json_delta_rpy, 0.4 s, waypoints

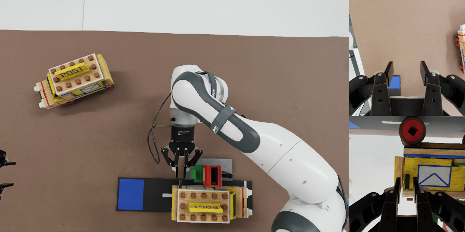R 375 -27 123, -96 4 -27, -3 -100 -3, 22. L 392 410 292, 0 0 -100, 100 -1 0, 48. Camera 450 10 878, 15 -2 -99, 0 -100 2

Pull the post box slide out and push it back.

{"right": {"position": {"x": 9.4, "y": 25.4, "z": 34.8}, "rotation": {"roll": 0.2, "pitch": -10.0, "yaw": 0.0}, "grip": 0.26}, "left": {"position": {"x": -0.2, "y": -0.1, "z": 0.0}, "rotation": {"roll": 0.0, "pitch": 0.1, "yaw": -0.3}, "grip": 0.56}}
